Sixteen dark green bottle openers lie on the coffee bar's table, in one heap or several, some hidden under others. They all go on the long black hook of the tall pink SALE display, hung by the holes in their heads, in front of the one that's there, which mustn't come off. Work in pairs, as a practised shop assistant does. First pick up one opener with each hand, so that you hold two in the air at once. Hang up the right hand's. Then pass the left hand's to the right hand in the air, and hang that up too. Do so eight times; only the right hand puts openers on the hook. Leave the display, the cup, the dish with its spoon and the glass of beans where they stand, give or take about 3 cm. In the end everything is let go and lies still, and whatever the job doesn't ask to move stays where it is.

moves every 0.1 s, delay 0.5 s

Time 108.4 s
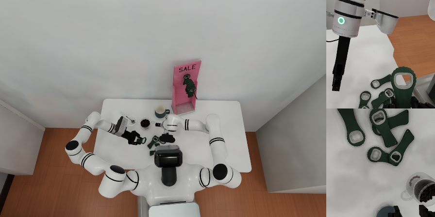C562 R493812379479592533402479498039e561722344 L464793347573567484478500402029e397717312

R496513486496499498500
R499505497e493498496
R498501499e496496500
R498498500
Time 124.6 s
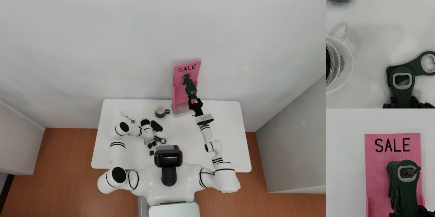C562 R547762411474502597597501526041e584765279 L479848359503600507575503434029e446724339

hold
hold
hold
hold
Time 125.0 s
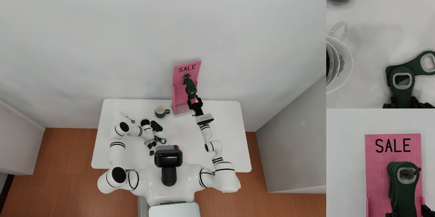C562 R547762411474501596596500526047e584765279 L479848359502600507575503434029e446724339

R502500494 L500492500
R503501489 L500483500
R509503477499501500500 L500462503
R513504467498500500500 L500446505
R517517467492496498500 L497439505499507495490
R518529470486493496500 L493441502497513490490
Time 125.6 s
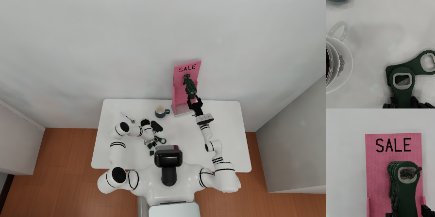C562 R547762411473502596596501527047e584765278 L479848358502600507575504434029e446723340

R516542476478488494500 L485451499496518484490e435477478
R509528487485492495500 L485470499498515486490
R510530490484490493500 L480477494497514486490
R503519492489493497500 L489479494498515487490
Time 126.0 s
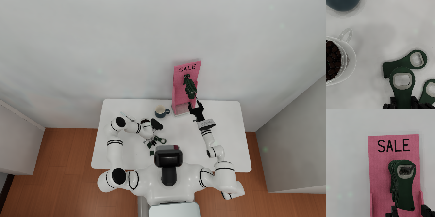C562 R549765399470506595595503530047e592760271 L479830356505600504570500429029e438711341

R512521495489494494500 L484476494501515482490
R503511496493496498500 L487480493503514484490
R508516496491494496500 L480479491503515482490
R502511496494496498500 L488481493503515484490
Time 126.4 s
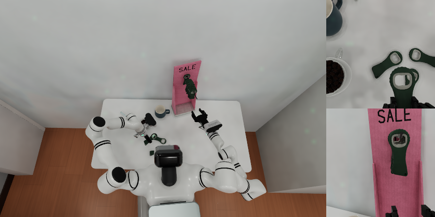C562 R552778392458530585591510541047e610747273 L476815354525597495543484411029e419704335

R507503502498499497500 L483477490507515478490
R500500500 L484467486515523470490
L482475487511515476490
Re502496503 L489485490507507484490
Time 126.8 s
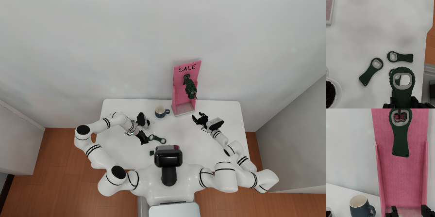C562 R554785389454542578588512546047e620737279 L472806352543590489518480404029e407706326

Re502496503 L497492497504503492490
L498499499
hold
L500500502
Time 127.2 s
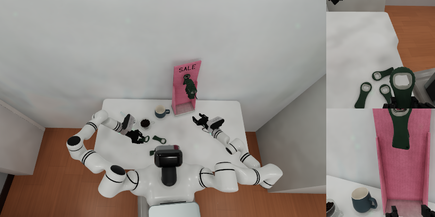C562 R555787389453546575587512547047e623732284 L466795348566573484483494402029e399713316

L500499502
L500499502
hold
hold
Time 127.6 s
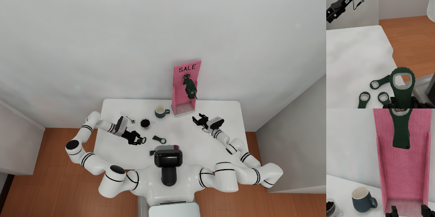C562 R555787389453546575587512547047e623731284 L465793346573566483477499403029e397717313

hold
hold
hold
R495505495496498499491e503493508
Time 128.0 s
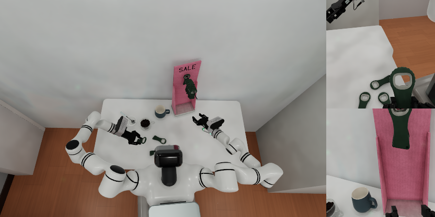C562 R555787389453546575587512547047e623731284 L465793346573566483478500403029e398717313

R490510489493497499491e503490512
R480518477487495497494
R472527465481494495500
R468529457478495494500
R468530454478497492500
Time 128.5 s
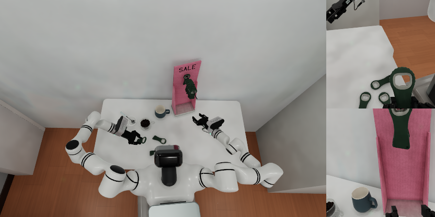C562 R555788388453547574587512547046e624731285 L465792347573566483478500402029e397717313

R467530450478499491500e478527528
R467528447478500490500
R468524445480503488500
R468522445482504487500
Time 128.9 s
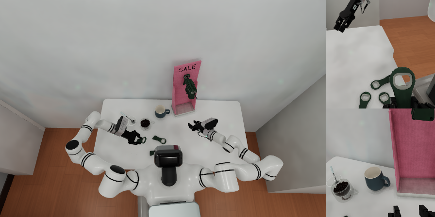C562 R545799375451567556585521549039e623729295 L465792347573566483478500402029e397717312

R468523443483505486500
R469525442483507484500
R473536449487506485500
R477546457491505487500
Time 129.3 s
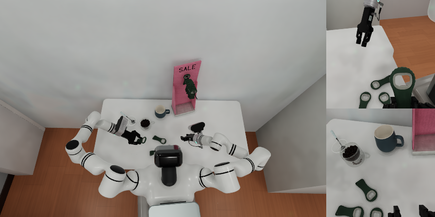C562 R534810357461585535589524540039e614737306 L465792347573566483478500402029e397717312

R487538474494503493500
R491525487497501498500
R498513497
R499504497e498498503
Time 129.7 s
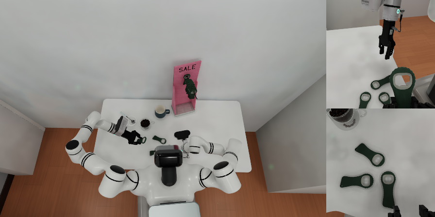C562 R524821336483598515596513524039e591750319 L465792347573566483478500402029e397717312

Re499497505
hold
hold
hold
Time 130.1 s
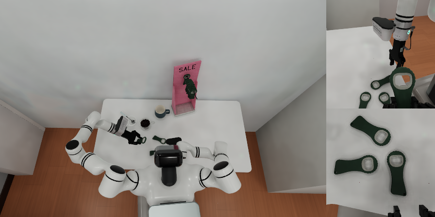C562 R519835327493599508598505520039e578756318 L465792347573566483478500402029e397717312

hold
R496505509499500498500
R492509519498500496500
R484515531497500495500
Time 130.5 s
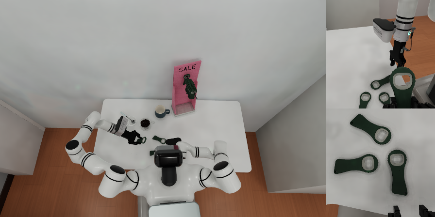C562 R519835327493599508598506520039e577755319 L465792347573566483478500402029e397717312

R481521536496500494500
R485521524498501496500e468486516
R490519508e482490510
R496514501
R499510502
R498505499
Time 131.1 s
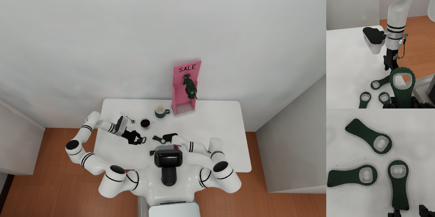C562 R516841336500600504598500519039e570754323 L465792347573566483478500402029e397717312

R499502499e498494506
R499501499499500500460e498492508
R500501500499500500461
R501500501500500500471
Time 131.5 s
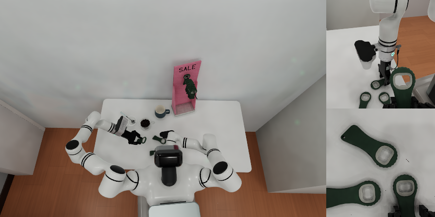C562 R514848341502600502598497518039e562750327 L465792347573566483478500402029e397717312

R501500501500500500471
R501500501500500500471
hold
hold
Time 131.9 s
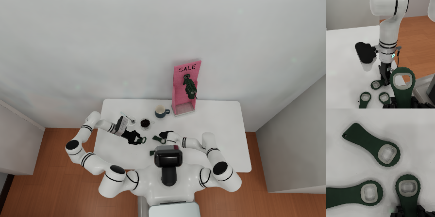C562 R513848340502600501598498518029e562749328 L465792347573566483478500402029e397717312

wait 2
R500492500
R500485500
R498469500
R498457501
R499457509505499506490e522480518
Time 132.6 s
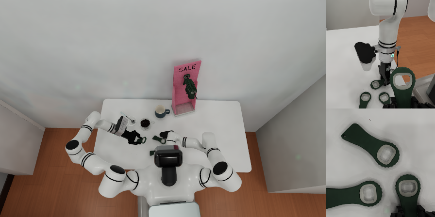C562 R513848340502600502598498519029e562749329 L465792347573566483478500402029e397717312

R500462516509498511490e537483513
R505465527515497517490
R506466535520498522490
R514464537522499520490
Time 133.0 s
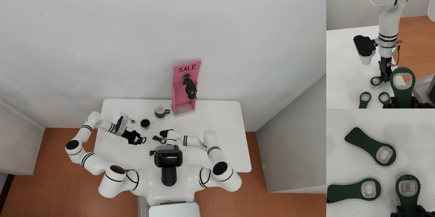C562 R513837340502600501598498518029e567746331 L465792347573566483478500402029e397717312

R516460538523499518490
R519455538525500516490
R523453537525501514490
R527451535525501511490
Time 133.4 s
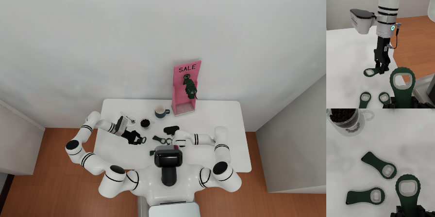C562 R513824348483597518596513523029e580741333 L465792347573566483478500402029e397717312

R530449535526502508490
R533447534527504506490
R534446531527506505490
R537445529527507504490
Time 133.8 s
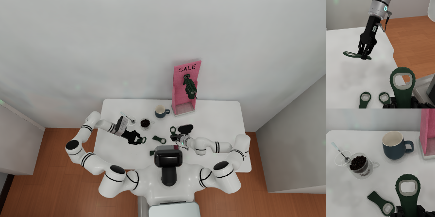C562 R520804365459575552591527533029e606739317 L465792347573566483478500402029e397717312

R538444527527508502490
R539446523527509500490e479526434
R537446520527510499490e461535435
R528463512519508500490
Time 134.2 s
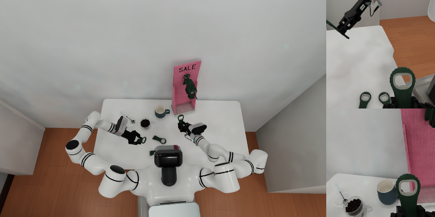C562 R531785378457549575590521538029e617738298 L465792347573566483478500402029e397717312

R517476506512506500490
R508488502506503500490
R503496501
hold
